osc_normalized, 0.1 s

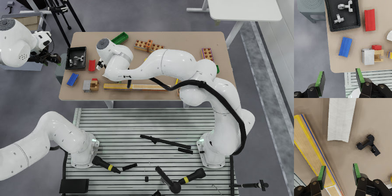R 399 178 63, 6 -10 -99, 96 -26 8, 54. L 384 539 234, 17 0 -98, 1 -100 0, 63. Camera -192 -1 1043, 41 1 -91, 0 -100 -1

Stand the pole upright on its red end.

[-0.032, -0.081, 0.002, -0.070, 0.018, 0.032, -0.31, 0.000, 0.000, 0.000, 0.000, 0.000, 0.000, -0.52]
